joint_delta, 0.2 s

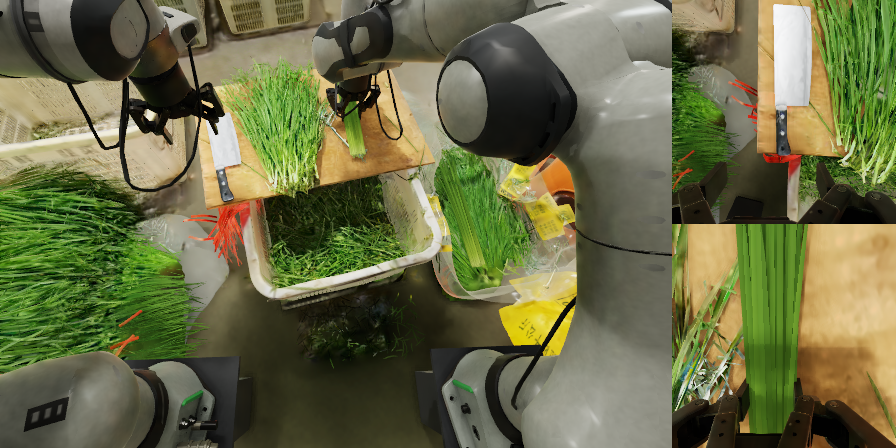R joints 18 52 0 -81 1 132 12, 686 -82 12, -1 0 -100, 9 -100 0, 42. L joints 18 -2 -25 -138 -1 136 -21, 481 255 186, 0 0 -100, 26 -97 0, 84. Camera 59 0 699, 40 -4 -92, -4 -100 2

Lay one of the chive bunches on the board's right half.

R500500500500500501498460 L500500500500500500500501
